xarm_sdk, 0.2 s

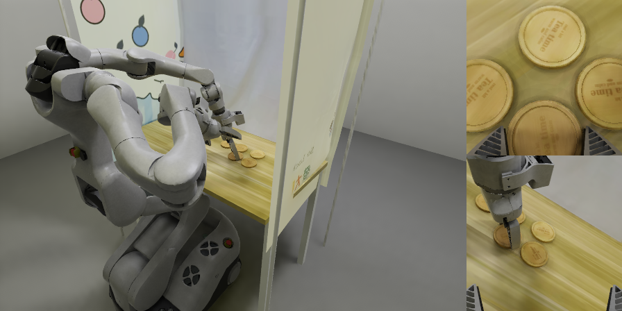R 366 -255 224, 76 4 -65, 35 -87 36, 119. L 578 -147 20, 24 -19 -95, -61 -79 0, 72. Camera -397 -884 766, 67 52 -53, 61 -79 1
right.set_servo_cartesian([366.2, -254.7, 223.8, 151.4, -42.0, 42.1])
right.set_gripper_position(842)
left.set_servo_cartesian([578.1, -147.5, 20.1, 180.0, -17.8, -37.6])
left.set_gripper_position(510)

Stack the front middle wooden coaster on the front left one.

left.set_servo_cartesian([578.4, -147.4, 27.1, 179.8, -17.8, -37.5])
left.set_gripper_position(412)
